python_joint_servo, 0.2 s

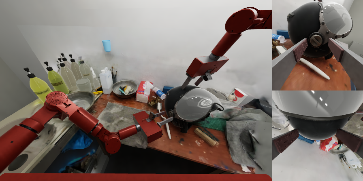R joints 47 77 -39 -70 -43 -73 18, 537 -303 252, 23 11 -97, -37 93 2, 94. L joints -2 101 35 -100 -147 -55 31, 427 -170 123, 41 -91 -1, -88 -40 26, 52. Torso joints 550. Base. Head 0 38. Camera 108 0 540, 79 0 -61, 0 -100 0
right.servo_j([0.822, 1.351, -0.688, -1.227, -0.744, -1.272, 0.322])
right.gripper.move(0.094)
left.servo_j([-0.042, 1.766, 0.609, -1.748, -2.571, -0.963, 0.540])
left.gripper.move(0.052)
torso.move(0.550)
base.move(0.000, 0.000, 0.000)
head.move(0.000, 0.662)

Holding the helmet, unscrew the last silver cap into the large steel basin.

right.servo_j([0.819, 1.361, -0.693, -1.223, -0.746, -1.276, 0.334])
left.gripper.move(0.051)
base.move(0.000, 0.000, -0.001)
head.move(0.000, 0.660)
